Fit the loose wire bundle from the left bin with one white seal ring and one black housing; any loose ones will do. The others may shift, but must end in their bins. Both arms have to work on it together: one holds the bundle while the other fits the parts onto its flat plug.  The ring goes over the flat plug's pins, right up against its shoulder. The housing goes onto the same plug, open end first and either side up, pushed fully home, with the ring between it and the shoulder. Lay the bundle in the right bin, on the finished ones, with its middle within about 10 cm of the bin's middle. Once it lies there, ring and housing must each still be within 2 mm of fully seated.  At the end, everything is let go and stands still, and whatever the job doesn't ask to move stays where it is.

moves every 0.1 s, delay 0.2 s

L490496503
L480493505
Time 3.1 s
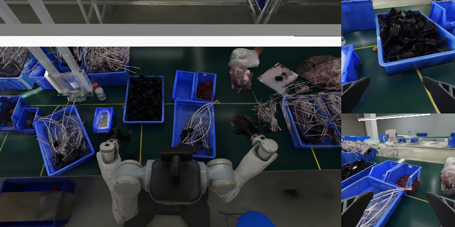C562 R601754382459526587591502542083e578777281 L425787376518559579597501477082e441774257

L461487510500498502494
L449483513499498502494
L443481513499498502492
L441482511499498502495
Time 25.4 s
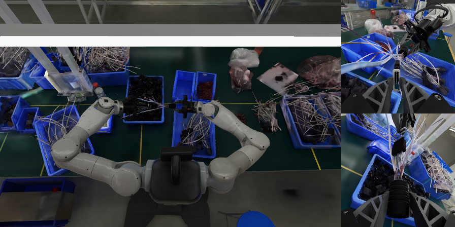C562 R503762408411536527499438578029e610728330 L466751399586543527535487407009e388698309

L502503502501500499491
L502502502
L502503502
L504502502
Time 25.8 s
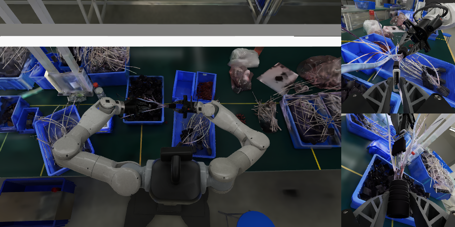C562 R503762408411536527499438578029e610728330 L468752399587542526534487407009e389698311

L502502501
L502501501
L503502501
L504502501
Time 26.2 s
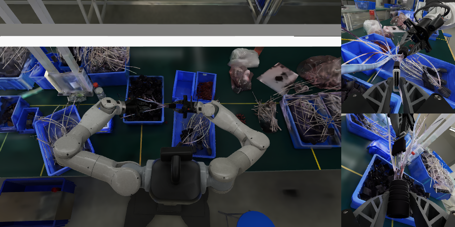C562 R503762408411536527499438578029e610728330 L469753400587542526534487407009e389698312

L504502501
L504501501
L503501501
L504501501
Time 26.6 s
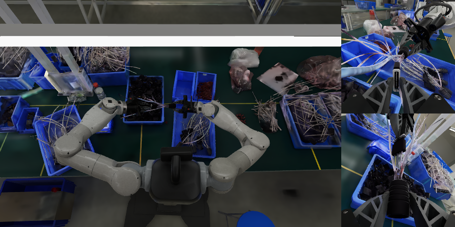C562 R503762408411536527499438578029e610728330 L471753400587542526534487407009e390698313

L504502501
L504501501
L504501501
L504501500
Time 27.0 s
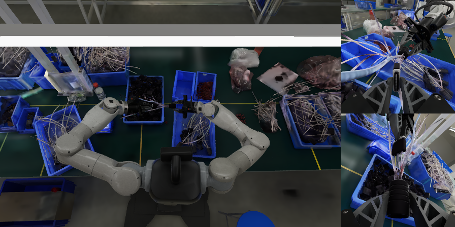C562 R503762408411535527499438578029e610728330 L472754400587542526534488407009e390697314

L504501500
L500500500
L500500500
hold
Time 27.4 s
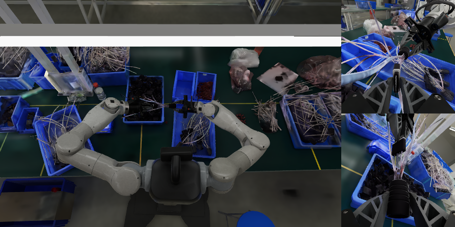C562 R503762408411536528499438578029e610727330 L473754401587542527535488407009e390697315

hold
hold
L500500500500500500514
L500500500500500500508
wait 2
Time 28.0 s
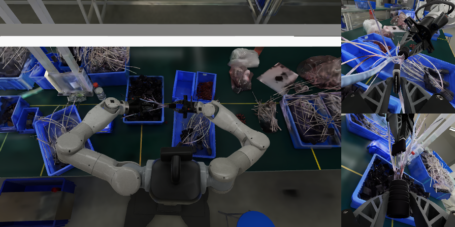C562 R503762408411536527499438578029e610728330 L473755401587542526535488407015e390697315

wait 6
L493497498
L485494496
L469486494
L458481492
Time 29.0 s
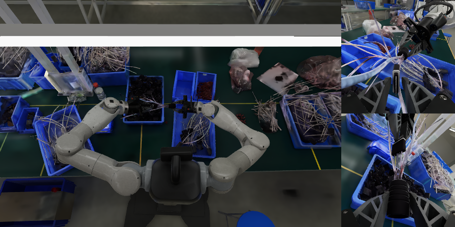C562 R502762407410535527499438578029e610728330 L471753400587542526534488407017e389698312

L450477493
L447476492e491516472
L448487502500499503500e496509490
L453499511500501507500
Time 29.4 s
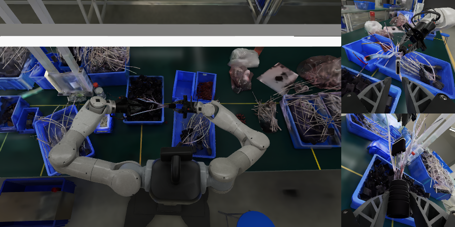C562 R502762407411535527499438578029e610728330 L455745396587542525533487407017e386700305

L459518523500504513505
L462531532499504516505
L469542533498504517506
L474546532498505517500
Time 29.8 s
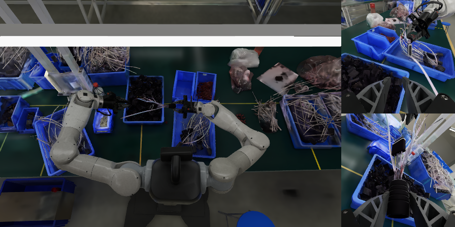C562 R502762407411535527499438578029e610728330 L437747402582553521530492405020e389699310

L487550526498505517500
L496552522499504516500e521516533
L508555517499504514500e519520528
L516556516499504513500
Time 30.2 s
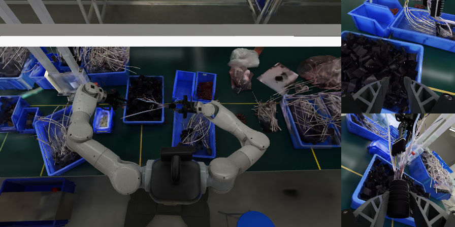C562 R502762407411535527499438578029e610728330 L430767414567573514523497403024e399698329

L518551511499505513500
L515546509499504512500
L509534507499502508500
L505523505499502506500
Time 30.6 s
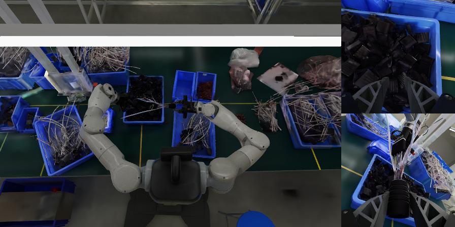C562 R502762407411535527499438578029e610728330 L437789420553584509517500401024e408705340

L499511503500500504500
L499503501e498505499
L497501499e497505498
hold
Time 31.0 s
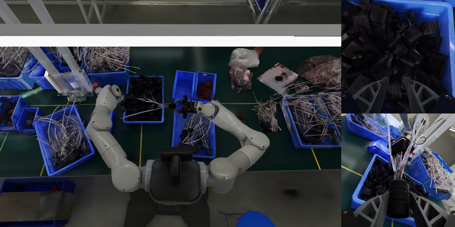C562 R502762407411535527499438578029e610728330 L439797422547588507515501401024e413708344

hold
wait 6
L504507502
L509514503
L511518502
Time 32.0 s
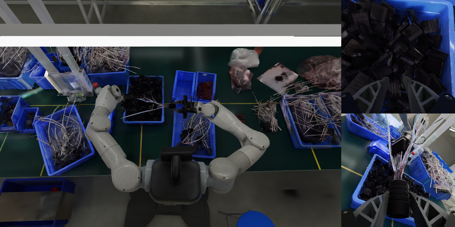C562 R502762407411535527499438578029e610728330 L439798422547588508515500401024e412709344

L510517502
L509515501
L509512501
L506508500
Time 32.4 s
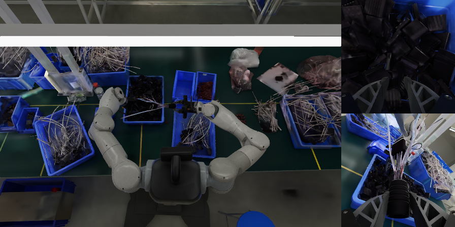C562 R502762407411535527499438578029e610728330 L443805422546588507515500401024e415713345

L504506500
L502504499
L501503499
L500502499500501500475
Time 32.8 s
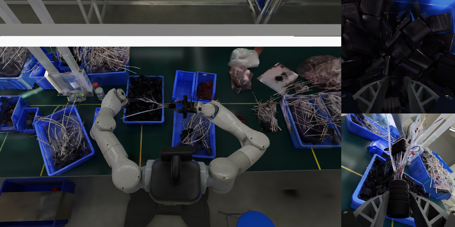C562 R502762407411535527499438578029e610728330 L445807423547588508515501401024e416715346

L500502499499500500475
L500501499499500500489
L500500501500500500491
L501500500500500500491
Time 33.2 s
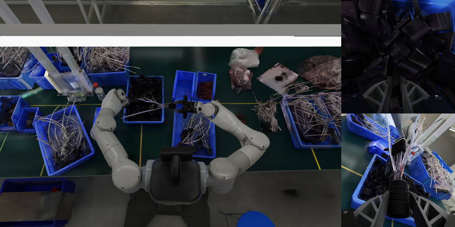C562 R502762407411535527499438578029e610728330 L445808422547588507515500401009e416715346

L501500500500500500491
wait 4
L497493501
L494486500
L487474500
L482468499
L480458496500498497491
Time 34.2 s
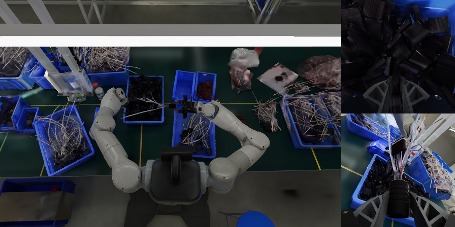C562 R502762407411535527499438578029e610728330 L444804423547588507515500401009e415713345

L479453491499496493491
L477448488499494490491
L479444486499493488491e471491471
L483444482499493487491e471494467
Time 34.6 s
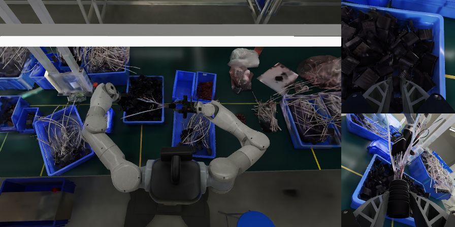C562 R502762407411535527499438578029e610728330 L435786420553585509519498402009e407705339

L489445480500494487491
L500448475500494486491
L507450472499493486491
L519454466499494486491
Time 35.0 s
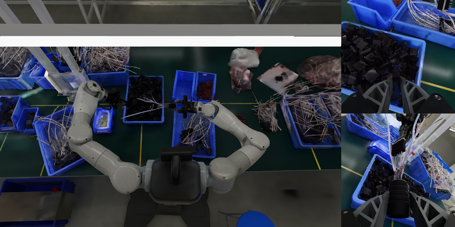C562 R502762407411535527499438578029e610728330 L429760412568572515530492405009e395702323

L527454463500494486491
L533465467500495487491
L537474474500496488491
L541496487499498494491
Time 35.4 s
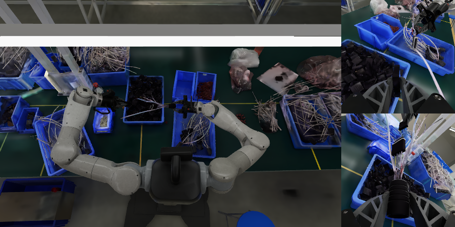C562 R502762407411535527499438578029e610728330 L436745400578559522538484409009e387702308

L544511499
L539516502
L531516502e503505512
L520512502e502507508
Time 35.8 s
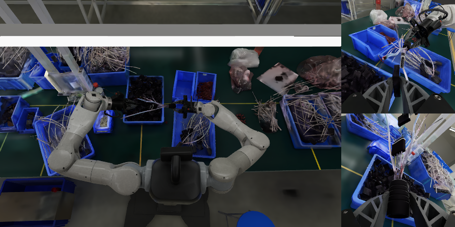C562 R502762407411535527499438578029e610728330 L452743397581553525540482410009e385705303

L513507500
L506502500
L502500499
hold
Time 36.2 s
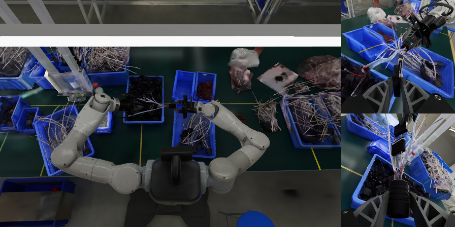C562 R502762407411535527499438578029e610728330 L460748398581553524539481410009e386706306

hold
L502500499503502501491
L504501499505503503491
L504502499505502503491
L504501499506503503491
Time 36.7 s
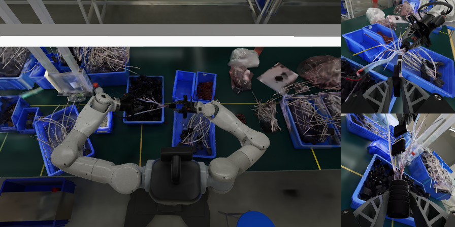C562 R502762407411535527499438578029e610728330 L461748398581554524538484409009e386706306

L504501499506503503491
L504500499505503502491
L503500499503502501491
L503500500
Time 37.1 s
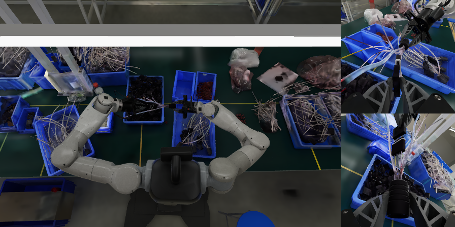C562 R502762407411535527499438578029e610728330 L463749397579555525535493407009e386706306

L504501501
L505502501
L504501500
L504501500498499500491
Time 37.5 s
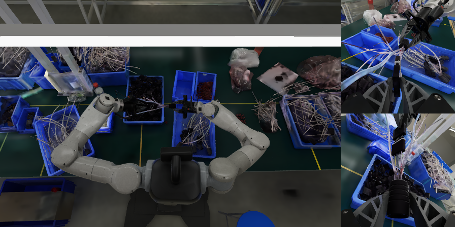C562 R502762407411535527499438578029e610728330 L464749398579555526534495406009e386706307

L504501501497499499491
L503501500
L502501500498499499491
L502501500497499499491
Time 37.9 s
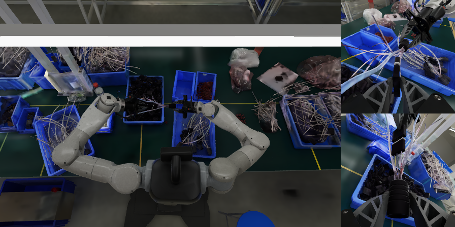C562 R503762408411535527499437578029e610728330 L466750398579555525535493407009e387706308

L502500500502502500491
L502500500506505501491
L502500499506503502491
L503500498505501502491
